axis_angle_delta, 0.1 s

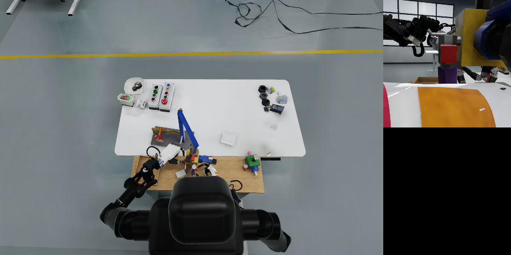R 275 -15 106, 22 96 16, 97 -22 3, 33, tips -71 110 181, -80 171 201, -69 120 144, -87 119 134, -108 124 126. L 355 68 74, -20 -72 -67, 97 -24 -2, 29, tips -1 141 171, 4 194 183, 17 144 132, 32 153 122, 53 161 116. Camera -15 8 1237, 44 1 -90, 1 -100 -1

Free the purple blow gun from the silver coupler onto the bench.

right position: 0.2 1.0 0.3; rotation: 0.82 -0.42 -0.39 0.4; gripper: 3.8; thumb: 0.0 0.0 0.0; index: 0.0 0.0 0.0
left position: 0.0 0.0 0.0; rotation: 0.68 -0.71 -0.19 0.1; gripper: 3.4; thumb: 0.0 0.1 0.0
